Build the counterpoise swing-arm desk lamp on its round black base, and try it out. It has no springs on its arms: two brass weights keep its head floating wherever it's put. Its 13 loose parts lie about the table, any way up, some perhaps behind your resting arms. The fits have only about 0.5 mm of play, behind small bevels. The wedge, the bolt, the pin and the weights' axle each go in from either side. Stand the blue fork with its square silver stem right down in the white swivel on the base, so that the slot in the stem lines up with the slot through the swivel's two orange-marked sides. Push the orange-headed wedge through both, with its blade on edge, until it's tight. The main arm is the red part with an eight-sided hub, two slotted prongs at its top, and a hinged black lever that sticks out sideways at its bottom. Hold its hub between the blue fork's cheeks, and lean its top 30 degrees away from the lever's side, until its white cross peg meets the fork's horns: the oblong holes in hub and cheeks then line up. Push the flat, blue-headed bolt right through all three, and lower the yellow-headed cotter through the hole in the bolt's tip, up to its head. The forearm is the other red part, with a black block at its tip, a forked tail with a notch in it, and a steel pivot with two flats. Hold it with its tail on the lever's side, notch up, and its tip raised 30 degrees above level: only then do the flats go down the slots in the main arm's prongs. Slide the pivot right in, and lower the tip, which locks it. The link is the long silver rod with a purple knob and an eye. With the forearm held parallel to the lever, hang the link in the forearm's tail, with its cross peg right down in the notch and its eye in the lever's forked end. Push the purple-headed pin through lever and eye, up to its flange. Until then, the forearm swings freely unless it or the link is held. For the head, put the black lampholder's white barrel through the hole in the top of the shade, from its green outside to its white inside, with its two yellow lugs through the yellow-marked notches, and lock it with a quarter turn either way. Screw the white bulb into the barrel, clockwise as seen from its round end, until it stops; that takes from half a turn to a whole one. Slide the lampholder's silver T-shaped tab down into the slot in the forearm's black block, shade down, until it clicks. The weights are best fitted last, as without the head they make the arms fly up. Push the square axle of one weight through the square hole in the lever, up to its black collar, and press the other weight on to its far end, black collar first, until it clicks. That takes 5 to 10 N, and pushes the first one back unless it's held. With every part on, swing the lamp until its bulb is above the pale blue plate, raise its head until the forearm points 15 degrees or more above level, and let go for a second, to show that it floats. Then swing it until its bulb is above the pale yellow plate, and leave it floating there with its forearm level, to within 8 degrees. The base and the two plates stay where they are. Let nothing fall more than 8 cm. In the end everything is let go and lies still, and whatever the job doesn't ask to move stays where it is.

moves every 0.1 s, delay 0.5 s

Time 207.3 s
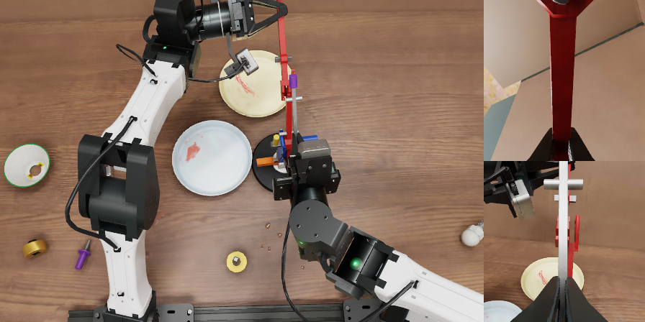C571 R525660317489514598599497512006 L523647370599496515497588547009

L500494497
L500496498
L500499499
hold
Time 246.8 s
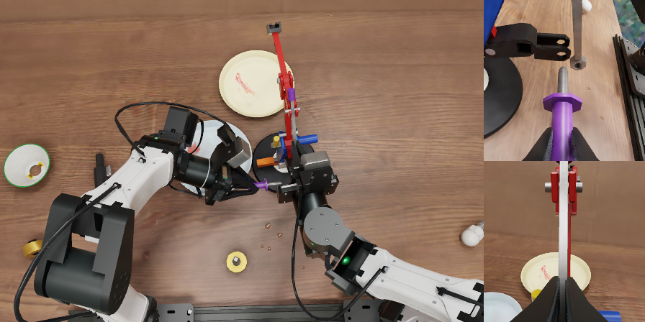C571 R527674320482503598598500518006 L510699304589544485509451413012

R496501501500500498496
R498500501
R499498502501500498496
R498496502
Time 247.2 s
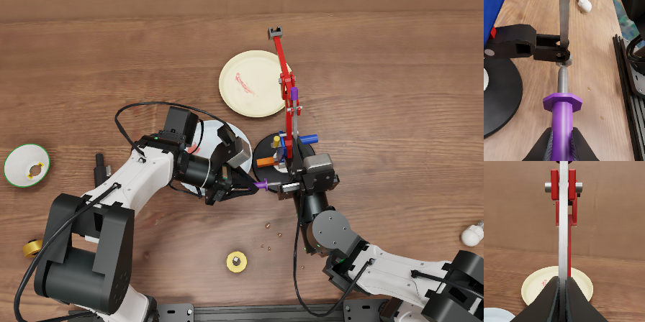C571 R527674321481496598598499519006 L510699304589544485509451413012

R497495502500500500496
R497495501
R497493501
R497492501
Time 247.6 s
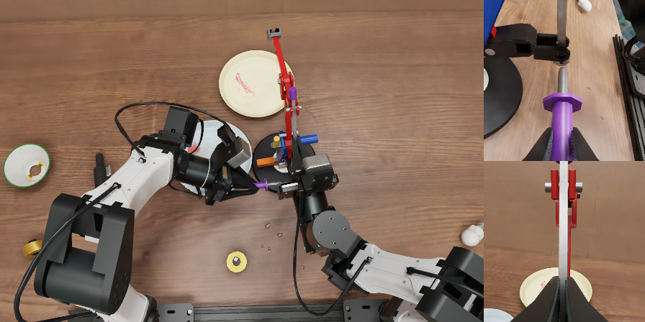C571 R527674321481496598598498519006 L510699304589544485509451413012

R497492501
R497492501
R497493502
R498493502
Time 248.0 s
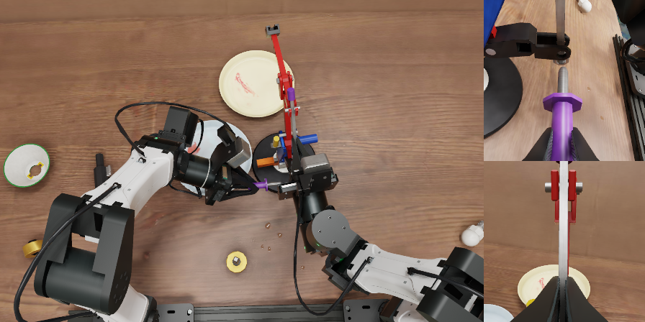C571 R527675321480497598598495519006 L510699304589544485509451413012

R498494502
R499497501
hold
hold
hold
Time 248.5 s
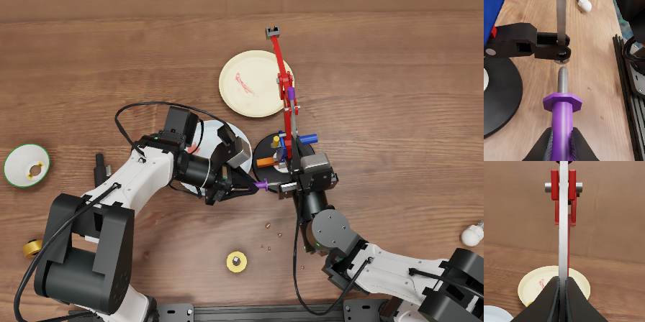C571 R527674321481497598598496519006 L510699304589544485509451413012

hold
hold
hold
hold
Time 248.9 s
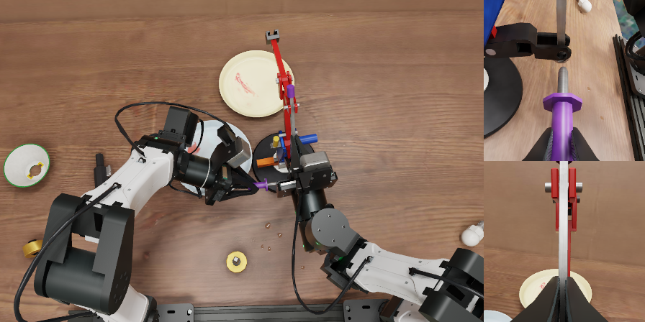C571 R526673321481496598598497519006 L510699304589544485509451413012

R500499500
R499498500
R500497501501500499496
R502496502
R500496501
R499495500
R499495500
R499496500
R500497500
hold
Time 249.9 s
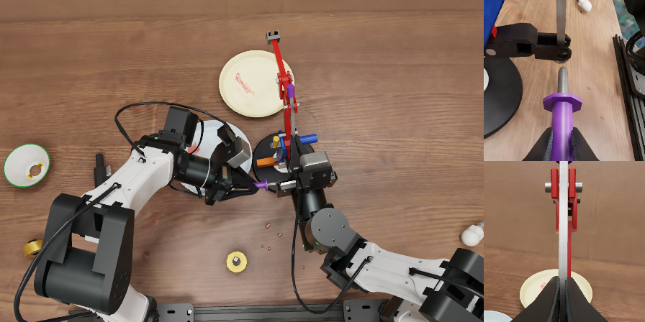C571 R526673321481496598598497519006 L510699304589544485509451413012

hold
hold
R500497502 L504502499500498499490
R501495503 L508503498500495498490
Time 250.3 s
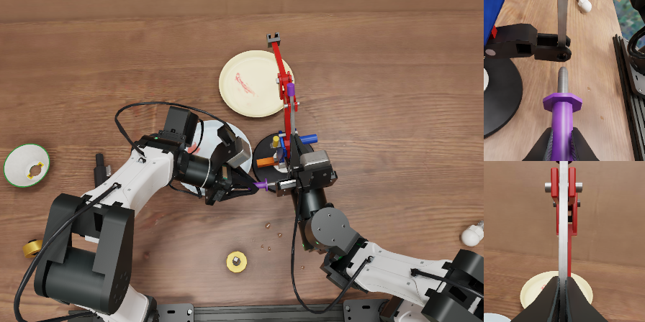C571 R526672322481495598598497519006 L510699304589544485509451413012

R501496503 L509506492495494498490
R501497502 L507508486490493499490
L503507488489494500490
L500505489489496501490
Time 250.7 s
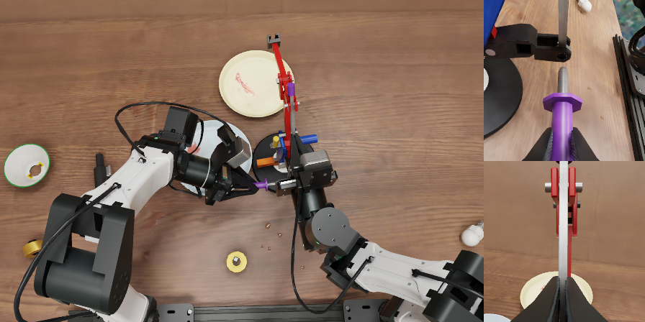C571 R526672322481495598598497519006 L510699305589544485509453412012

L498504492492497501490
L498504493495498501490
L498504492496499501490
L498503493496499501490
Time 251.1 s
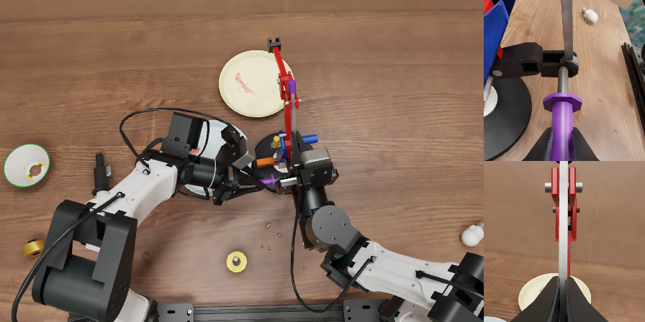C571 R526671322481495598598497519006 L514700305591540492511456411012

L499503495497499501490
L499502496
L500502497
hold
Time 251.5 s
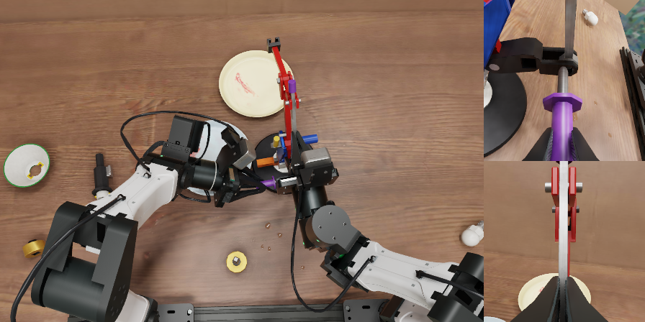C571 R526671322481495598598497519006 L514700305591540492513453413012

hold
hold
hold
L501500501
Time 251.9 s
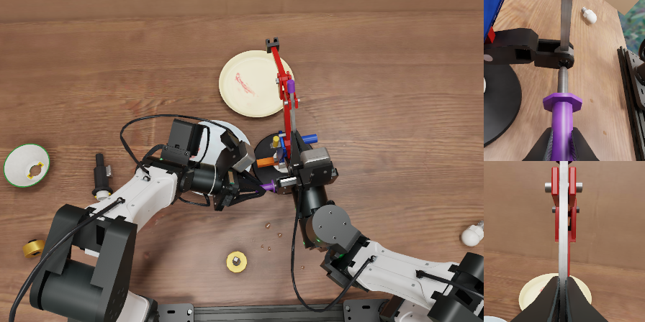C571 R526671322480495598598496519006 L514701303591541491514450415012

L502500501
L503500501
L504500500
L504500500
L503500500499499500490
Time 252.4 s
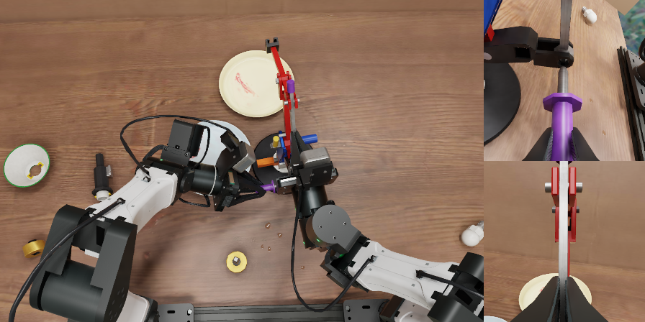C571 R526671322480495598598496519006 L514701303591541491514450415012

L504500501
L505500501
L506500501
L506500501
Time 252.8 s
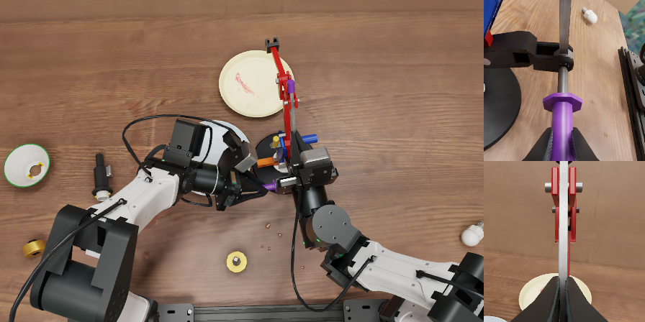C571 R526671322480495598598496519006 L515701303591541491514451414012

L504500501
L502500501
L501500501
hold
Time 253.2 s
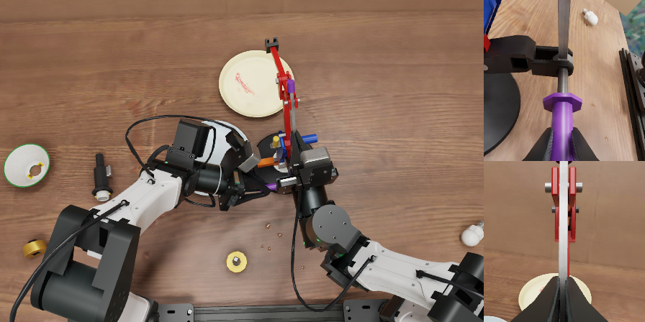C571 R526671322481495598598496519006 L517701304591541492515451414012

L505500501
L510500502499500499490
L512500503
L513500502497499499490
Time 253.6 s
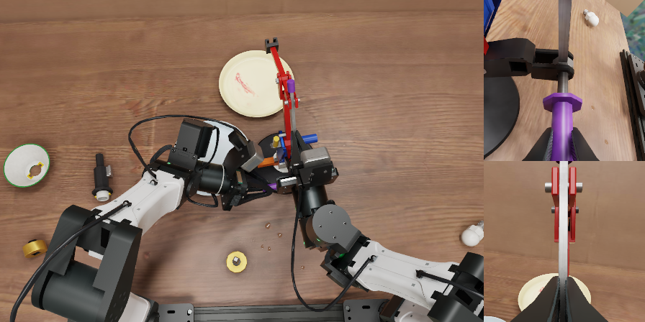C571 R526671322481495598598496519006 L517701304591541492515450414012

L512500502496499499490
R500502499 L512500502496500499490
R497500498500499502496 L509499502497501498490
R493499497500497503496 L508497502498502498490
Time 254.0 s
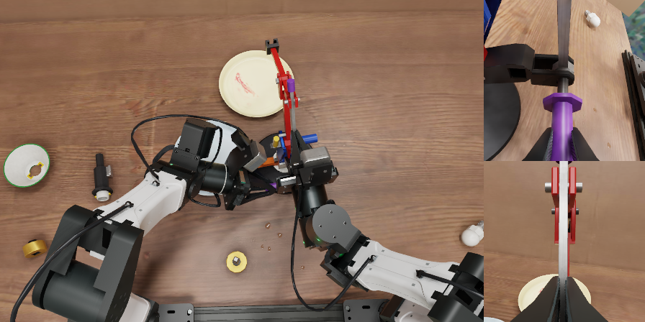C571 R526670323481495598598496519006 L519701304591542493516452414012

R493498497500496504496 L507497502499501497490
R491497496500496505496 L507496502501501495490
R490496496500495505496 L505496503501503496490
R488495495501494506496 L504495505500505497490
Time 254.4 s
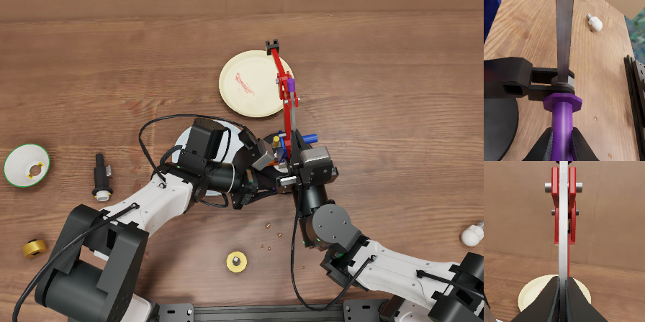C571 R526670323481495598598496519006 L522700305591542494517451414012

R487495495501494506496 L505493504500505499490
R488495495501494506496 L506493503501504500490
R492498497500496504496 L505495502501501499490
R497500499500498502496 L504498501501499498490
